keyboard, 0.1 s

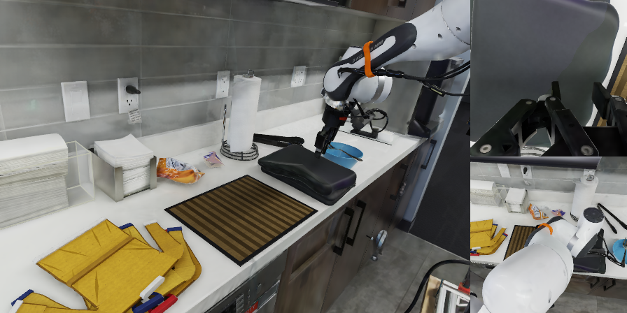R 326 389 977, -9 99 13, -59 5 -81, 40. Camera 538, 4 41 91, 99 -11 0

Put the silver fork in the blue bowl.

> d20 f1 w24 e5 j1 x1
